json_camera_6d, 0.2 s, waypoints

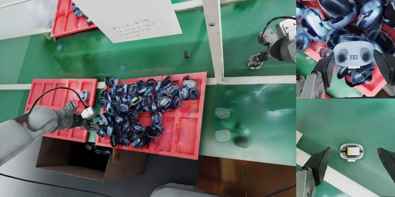R 427 -170 738, 16 -14 98, 86 -47 -21, 70. L -217 110 918, 49 13 86, 52 75 -41, 55. Camera 861, -36 -27 -89
{"right": {"position": [0.427, -0.170, 0.738], "rotation": [-0.492, -0.869, -0.048, 0.857, -0.473, -0.205], "gripper": 0.070}, "left": {"position": [-0.217, 0.110, 0.918], "rotation": [0.698, -0.652, -0.296, 0.522, 0.746, -0.413], "gripper": 0.055}}

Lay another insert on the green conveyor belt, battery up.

{"right": {"position": [0.427, -0.169, 0.738], "rotation": [-0.492, -0.870, -0.043, 0.858, -0.475, -0.196], "gripper": 0.070}, "left": {"position": [-0.234, 0.101, 0.883], "rotation": [0.706, -0.645, -0.293, 0.518, 0.752, -0.408], "gripper": 0.043}}
